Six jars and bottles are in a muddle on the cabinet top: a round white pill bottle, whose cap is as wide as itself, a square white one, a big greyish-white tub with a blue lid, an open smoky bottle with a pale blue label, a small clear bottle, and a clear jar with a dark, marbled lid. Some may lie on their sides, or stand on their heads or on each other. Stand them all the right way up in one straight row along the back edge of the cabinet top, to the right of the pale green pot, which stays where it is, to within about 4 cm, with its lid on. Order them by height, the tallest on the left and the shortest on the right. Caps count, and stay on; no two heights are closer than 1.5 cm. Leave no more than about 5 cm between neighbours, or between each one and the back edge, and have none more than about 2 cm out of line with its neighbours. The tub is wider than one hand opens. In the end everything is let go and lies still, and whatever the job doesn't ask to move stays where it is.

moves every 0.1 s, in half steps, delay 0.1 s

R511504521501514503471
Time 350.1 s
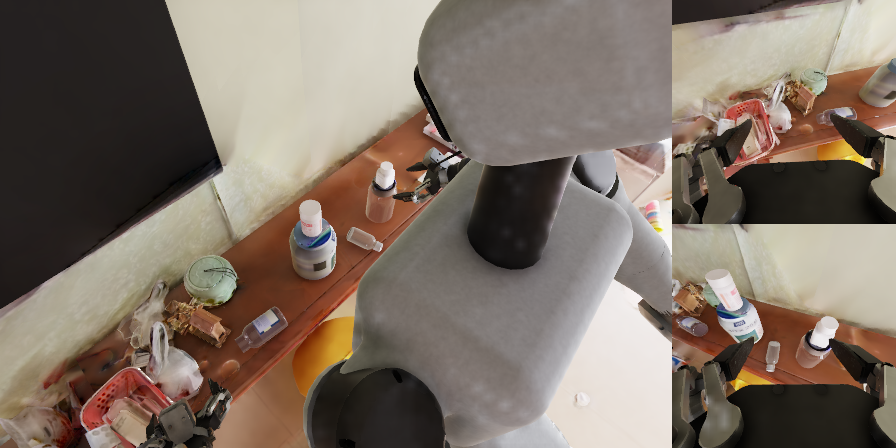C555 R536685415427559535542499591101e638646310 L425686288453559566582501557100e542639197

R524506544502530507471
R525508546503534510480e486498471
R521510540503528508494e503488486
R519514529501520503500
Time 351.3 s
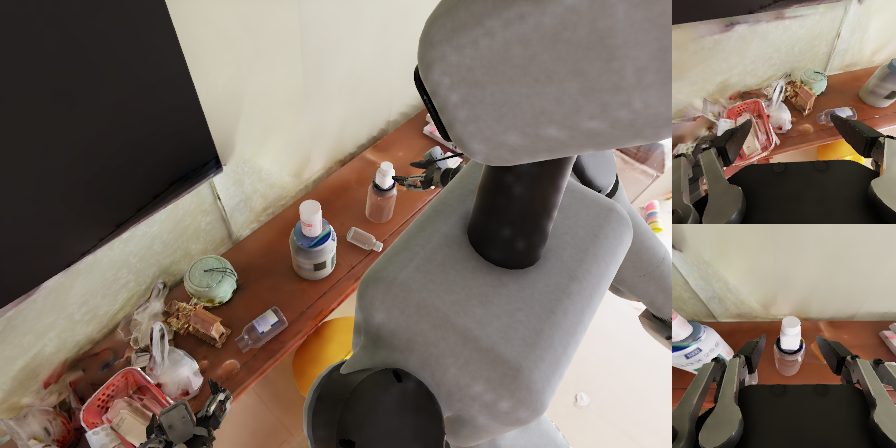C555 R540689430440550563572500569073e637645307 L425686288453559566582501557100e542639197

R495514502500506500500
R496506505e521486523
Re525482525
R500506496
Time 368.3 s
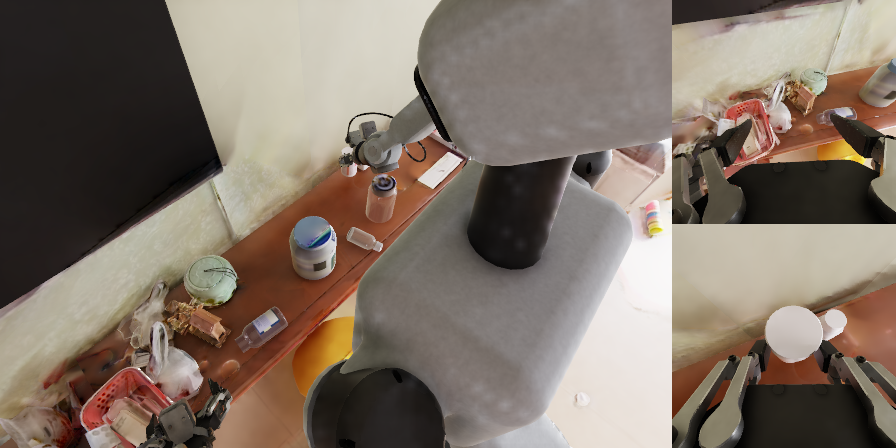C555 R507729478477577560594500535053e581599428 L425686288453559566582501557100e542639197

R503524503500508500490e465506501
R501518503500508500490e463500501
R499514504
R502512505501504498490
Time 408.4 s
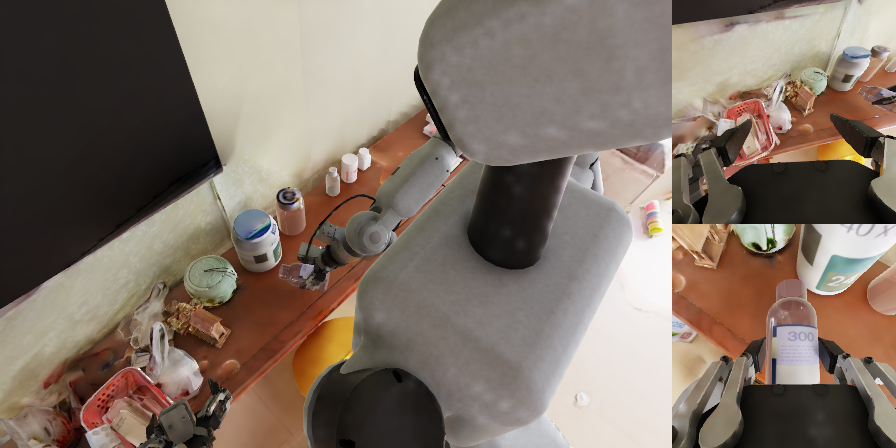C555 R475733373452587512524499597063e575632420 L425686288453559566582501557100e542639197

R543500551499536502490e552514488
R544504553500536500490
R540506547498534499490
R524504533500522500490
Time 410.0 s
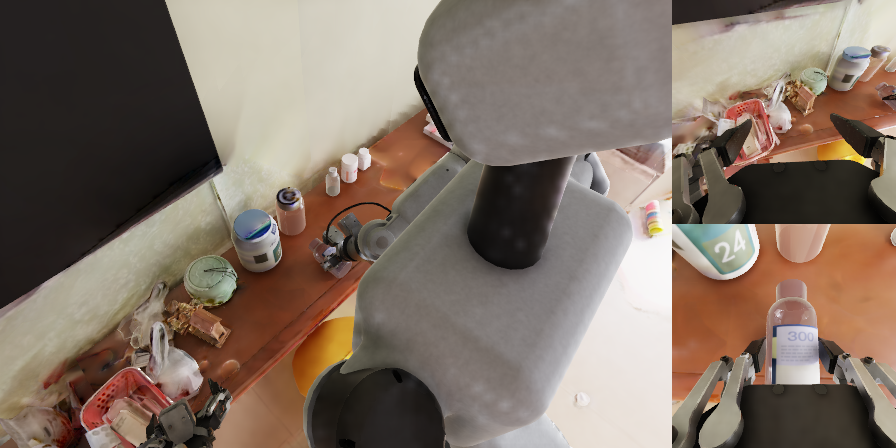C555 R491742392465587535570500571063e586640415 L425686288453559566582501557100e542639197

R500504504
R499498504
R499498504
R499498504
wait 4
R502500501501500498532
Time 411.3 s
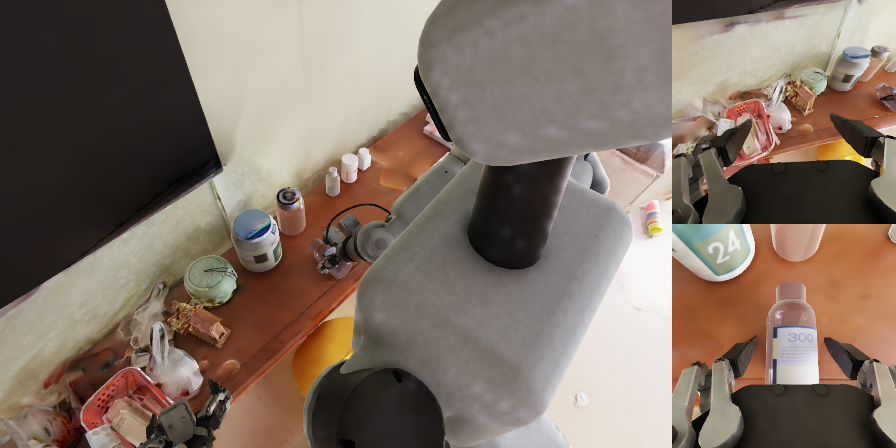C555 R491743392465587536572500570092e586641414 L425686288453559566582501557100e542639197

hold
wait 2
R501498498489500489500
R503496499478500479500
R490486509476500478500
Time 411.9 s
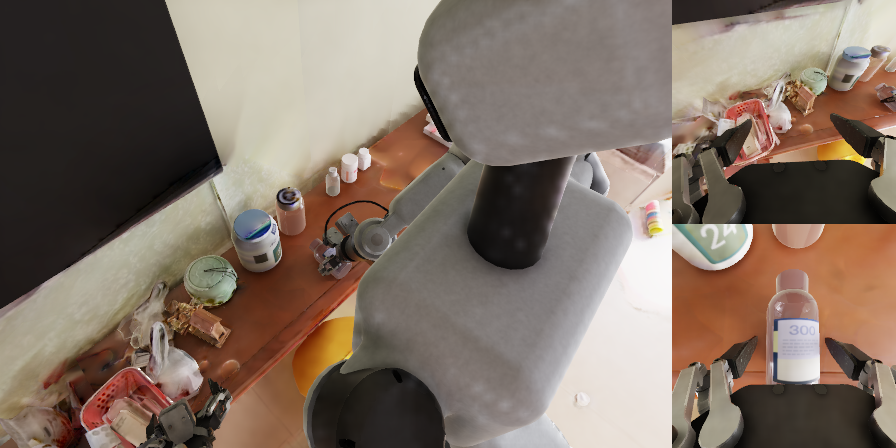C555 R492744390471591529571500570093e585640415 L425686288453559566582501557100e542639197

R493488512476500478500
R494490510476500478500
R493490508477502476500
R495492509477502476500e467500502
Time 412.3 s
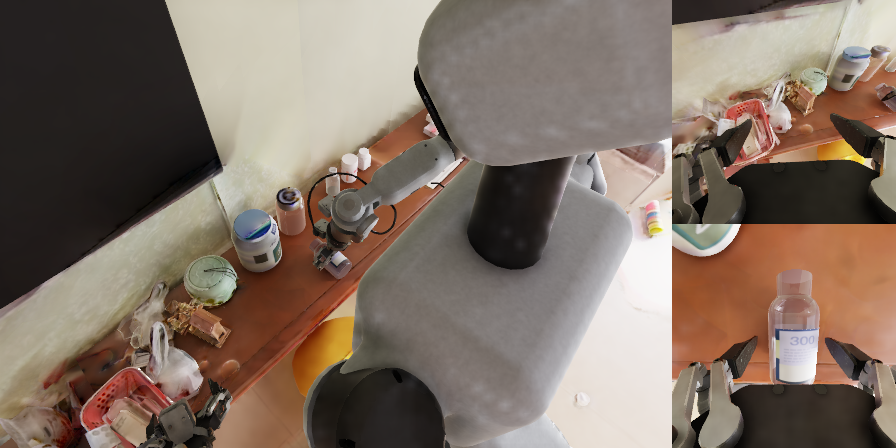C555 R493742390489599511571500570093e580636418 L425686288453559566582501557100e542639197

R495494507477500476500e465500501
R500500506477502476500
R497502507477502476500
R499504513488502487500
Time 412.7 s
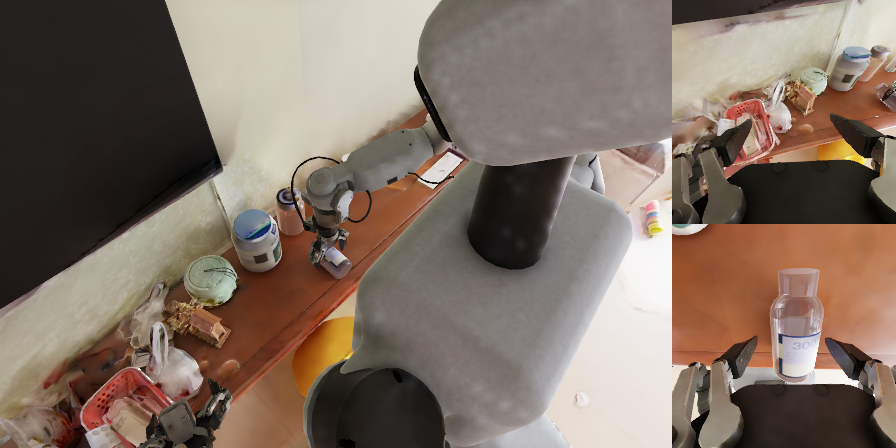C555 R493741388508599492571501571093e572636418 L425686288453559566582501557100e542639197

R497502514e487488506
Re496488505
R503500503
R504502501
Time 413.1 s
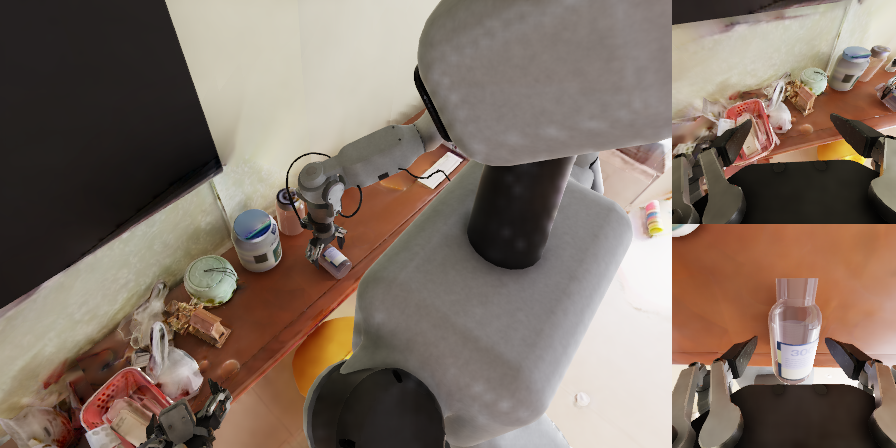C555 R492741390511599489571500570093e569635419 L425686288453559566582501557100e542639197

R504502501
hold
hold
hold
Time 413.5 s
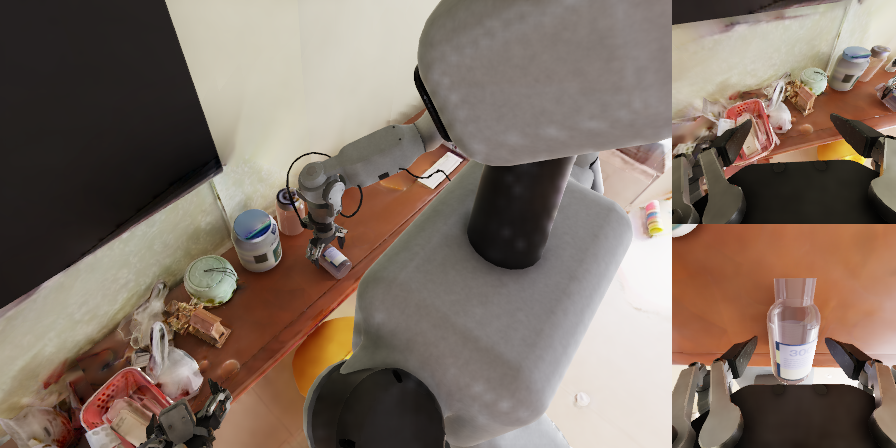C555 R493741390511599489571500570093e569635419 L425686288453559566582501557100e542639197

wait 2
R502506501
R504514500
R505514498
R503512499e490488505
R500506500500500500460e489486506
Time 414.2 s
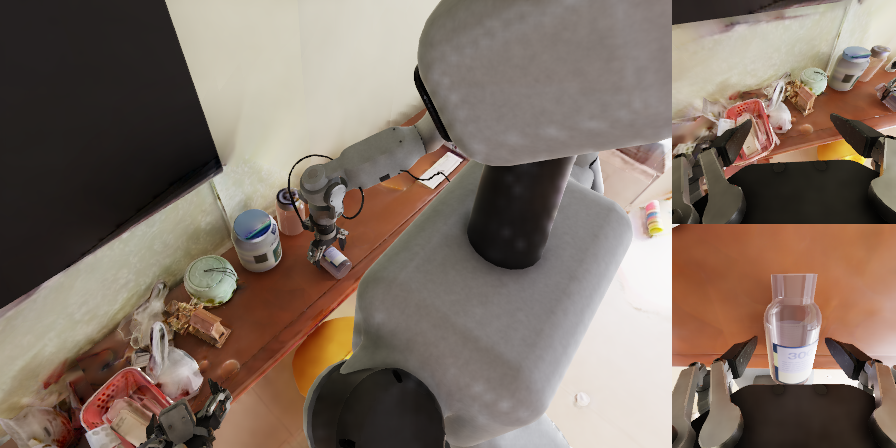C555 R493743390511599489571500570093e569635419 L425686288453559566582501557100e542639197

R499500502501500498460
R498498499500500500460
R496500499500500500460
R498500499500500500460
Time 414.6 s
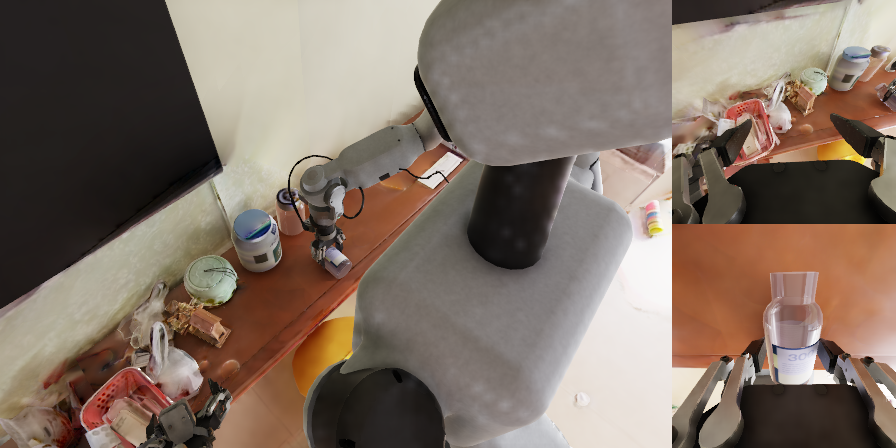C555 R494744390511599489571500570063e568633419 L425686288453559566582501557100e542639197

R498500499500500500460
R498500499500500500460
R499480504505500504490
R500460506509500510490
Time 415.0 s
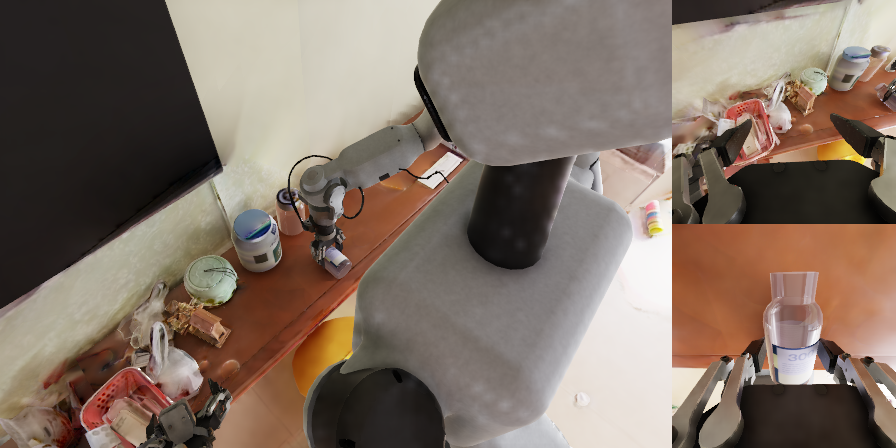C555 R493743390511599489572500570063e569633420 L425686288453559566582501557100e542639197

R505450521517500517490
R510450536525500525490
R513460544526498527490
R519472544524496526490
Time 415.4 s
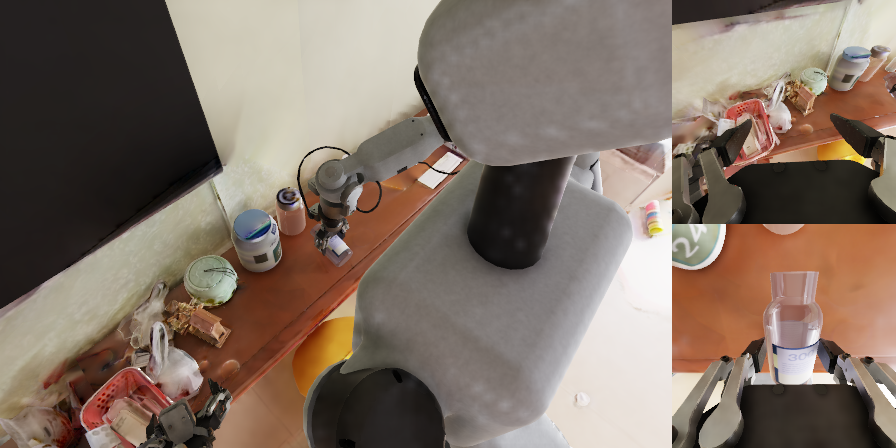C555 R494735397496600505572499569063e579628421 L425686288453559566582501557100e542639197

R524482548525498525490
R525488551525500525490
R519490550523500524490
R520492553523500524490
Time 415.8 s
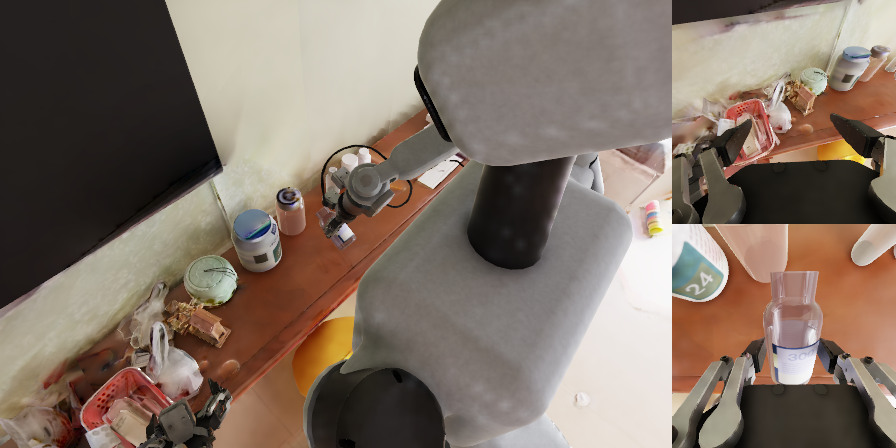C555 R496730410477594524572500570063e593624421 L425686288453559566582501557100e542639197

R511492556525500525490
R508494557525500523490
R496494554525500525490
R490494558525500525490
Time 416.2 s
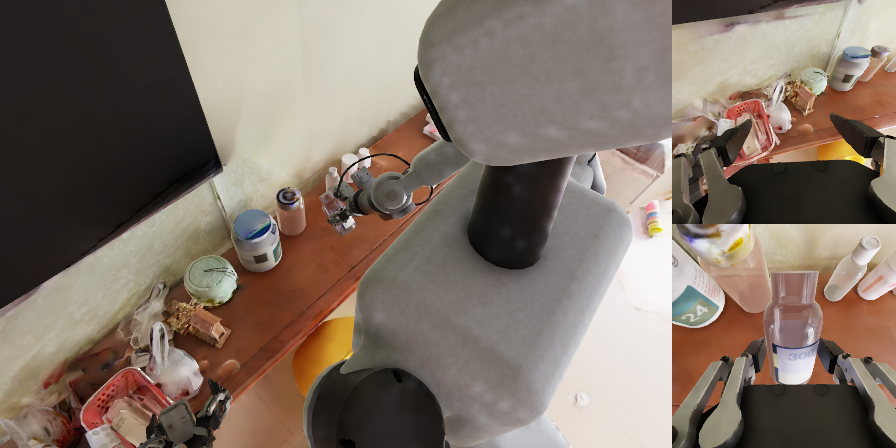C555 R496727422459581541571501570063e602622419 L425686288453559566582501557100e542639197

R482496557525500523490e510526487
R476496557527502523490e501536486
R466498549527502525490
R463498546525500525490
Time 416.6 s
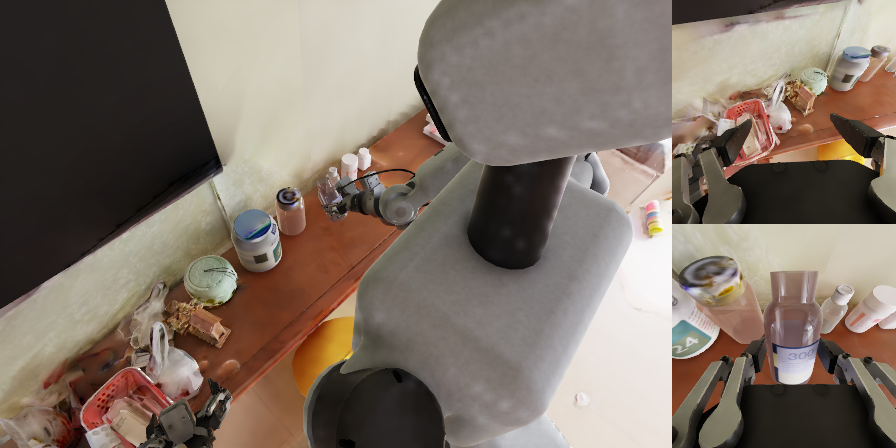C555 R490725434445562556571500570063e603627417 L425686288453559566582501557100e542639197

R462502548525502523490
R464506548525502523490
R480508529516500513490
R488518525513502510490e492544477
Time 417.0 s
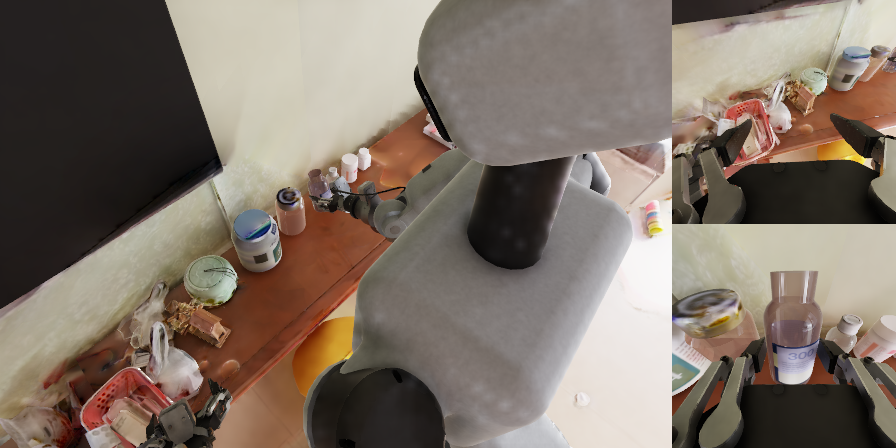C555 R481724442436541565571501570063e597636414 L425686288453559566582501557100e542639197

R481516527516502515490e488554470
R482522525514502514490
R493516523510502508490
R498514516508502507490
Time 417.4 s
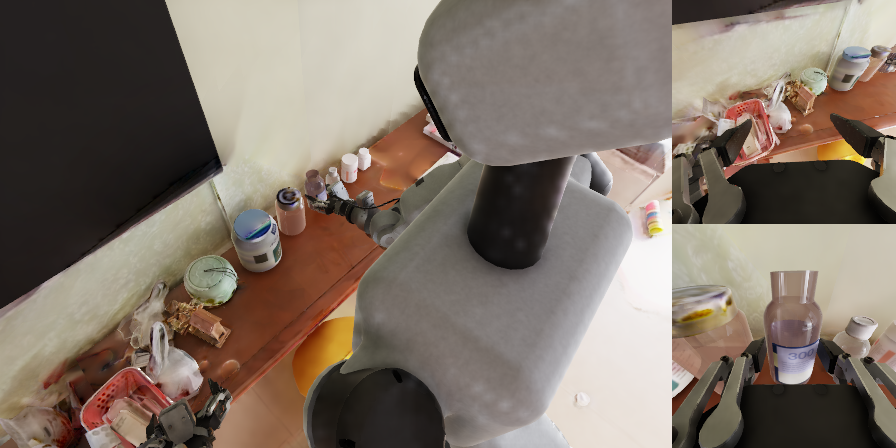C555 R477727446433529568571500570063e594645410 L425686288453559566582501557100e542639197

R499514508508500507490e503538469
R500518504509500505490e509542465
R507518509507504505490
R503514508505502504490
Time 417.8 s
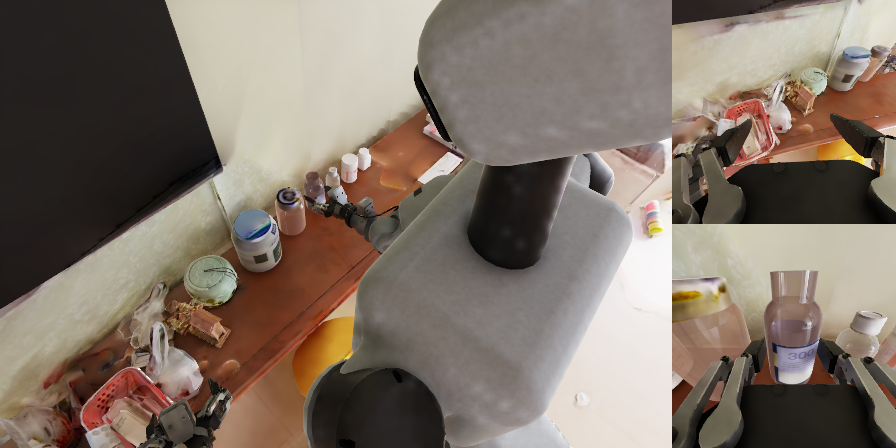C555 R477730447431521569571500570063e593651405 L425686288453559566582501557100e542639197

R500512504505500504490
R500512504504500506490e507532466
R501510503503500503490e512532464
R510508508
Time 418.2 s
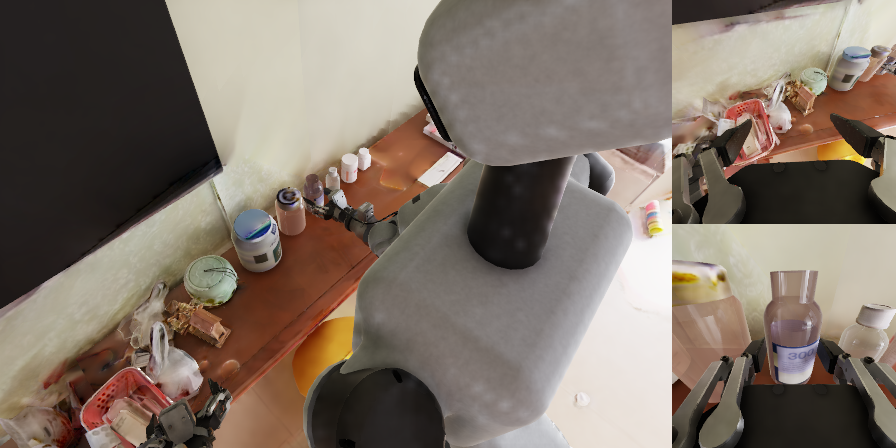C555 R476732447430516570571500571063e592656401 L425686288453559566582501557100e542639197

R505500508
hold
hold
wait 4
R500500500500502500518
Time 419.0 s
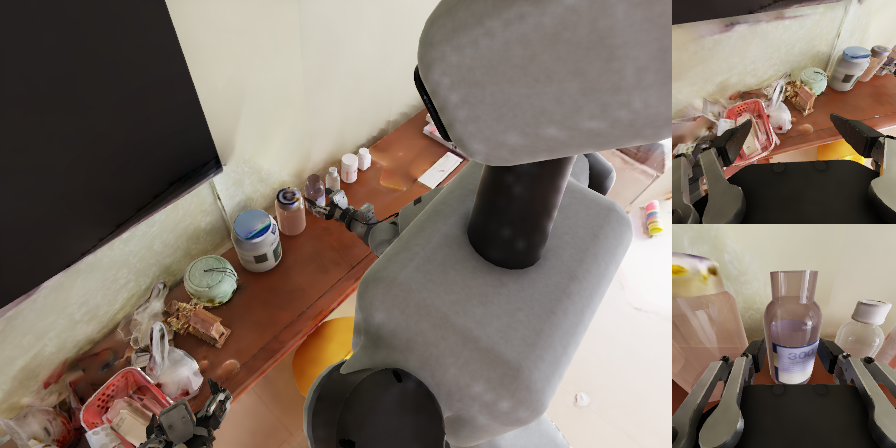C555 R477732448431516570571500570063e593657399 L425686288453559566582501557100e542639197

R500500500500500500518
R499500497500500500515
R501502498500500500506
hold
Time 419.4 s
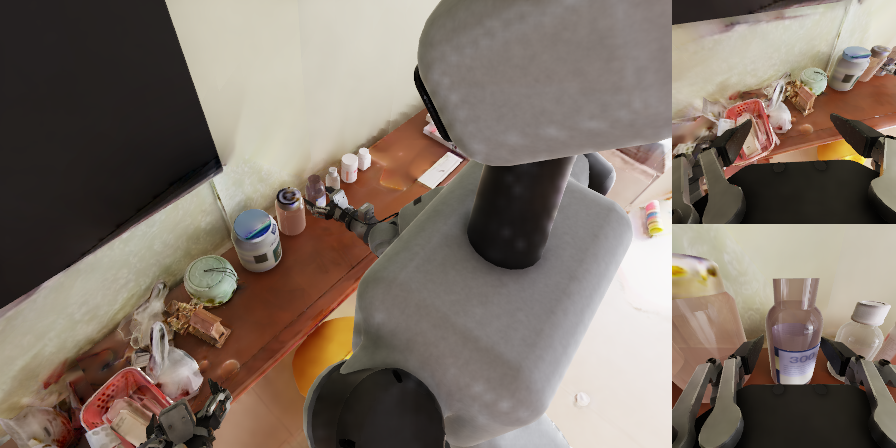C555 R477732449431516571571500570078e594657399 L425686288453559566582501557100e542639197

hold
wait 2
R518496481
R535490464
R543480455497496497500e565484489
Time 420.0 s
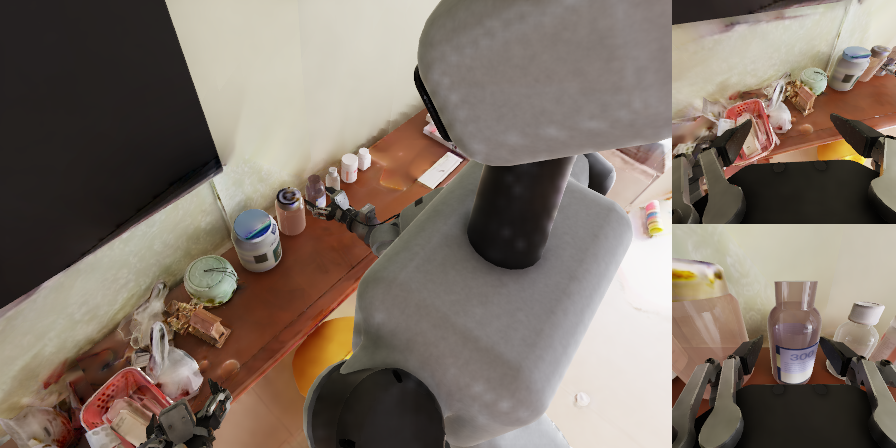C555 R479731446431516571572500570079e596657399 L425686288453559566582501557100e542639197

R541470454492490493500e578470494
R541460460488488491521
R536454462489484489521
R530448460489482489515
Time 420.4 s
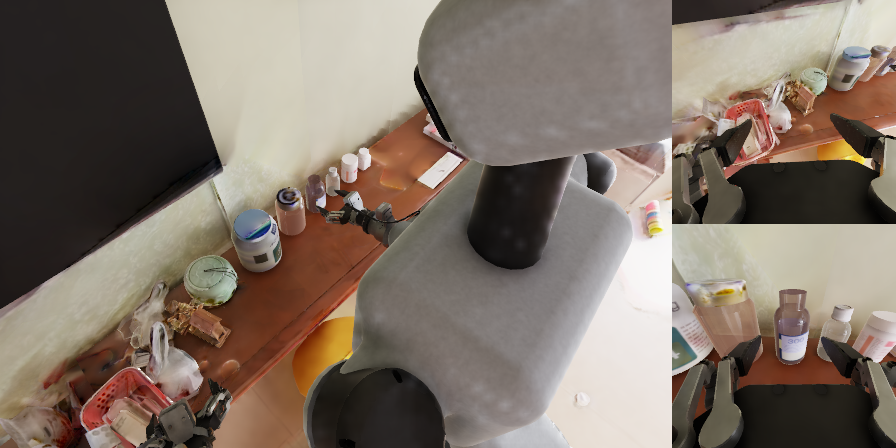C555 R487726438427524564566499575090e610649400 L425686288453559566582501557100e542639197

R531448458488482487500e562418518
R529448458488480487500e559416514
R530442462490482487500
R524448471494486489500
